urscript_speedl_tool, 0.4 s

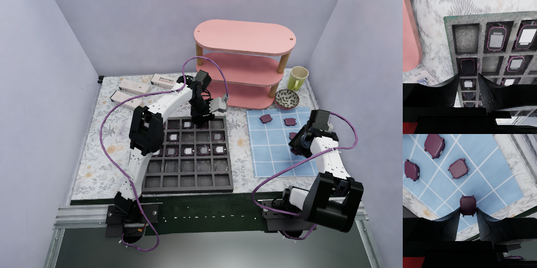R 373 859 435, 19 88 43, 74 15 -65, 40. L -27 866 591, 35 94 0, -1 1 -100, 47. Camera 938, -3 86 51, 100 3 0

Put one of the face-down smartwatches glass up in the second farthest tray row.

speedl(in_tool([-0.028, -0.141, -0.082, 0.55, -0.37, 0.07]), a=5) # right
rq_move(175) # right
speedl(in_tool([0.036, 0.053, -0.108, 0.38, 0.50, 0.30]), a=5) # left
rq_move(0) # left
